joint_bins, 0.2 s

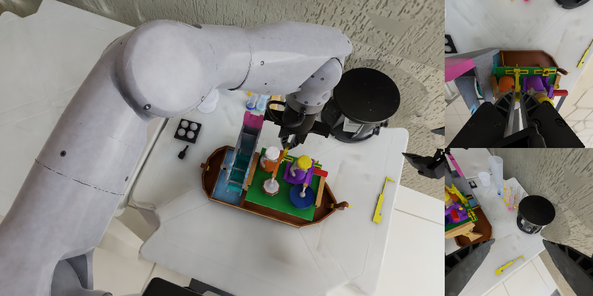R joints 7 -16 -21 -89 52 21 40, 498 -302 290, 45 42 -79, 81 -56 16, 82. L joints -12 -94 44 -57 147 44 67, 415 -36 229, -26 0 -97, 3 -100 0, 6. Camera 100 12 897, 37 13 -92, 34 -94 0

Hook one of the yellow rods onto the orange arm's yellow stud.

128 128 128 128 128 128 128 255 130 128 127 128 130 128 127 0
